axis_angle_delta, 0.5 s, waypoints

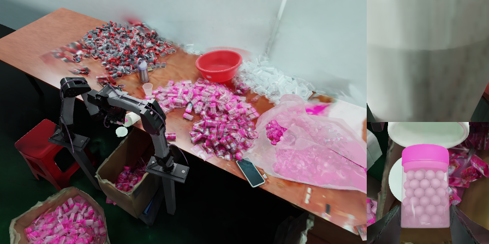R 92 -18 194, 46 2 -89, 5 -100 0, 37. L 237 -17 66, 3 -100 -9, -60 5 -80, 63. Camera -550 -580 1155, 60 19 -78, 31 -95 0

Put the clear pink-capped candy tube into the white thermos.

right position: 0.5 -0.4 -2.0; rotation: -0.92 -0.39 -0.08 0.6; gripper: 3.0
left position: 0.0 0.0 0.0; gripper: 2.2
